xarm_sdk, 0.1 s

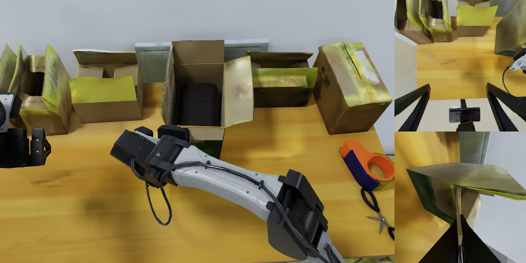R 378 32 183, 81 -31 -50, 52 -3 86, 2. L 279 350 307, 45 -3 -89, 0 -100 3, 98. Camera -48 22 880, 52 -3 -85, -5 -100 0
right.set_servo_cartesian([378.5, 31.5, 182.6, 120.1, 8.0, 73.7])
right.set_gripper_position(18)
left.set_servo_cartesian([279.4, 350.1, 307.5, 178.3, -26.8, 0.5])
left.set_gripper_position(850)

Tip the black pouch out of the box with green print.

right.set_servo_cartesian([361.8, 37.1, 176.2, 105.2, 6.9, 71.8])
right.set_gripper_position(0)
left.set_servo_cartesian([279.4, 350.1, 307.6, 178.3, -26.8, 0.5])
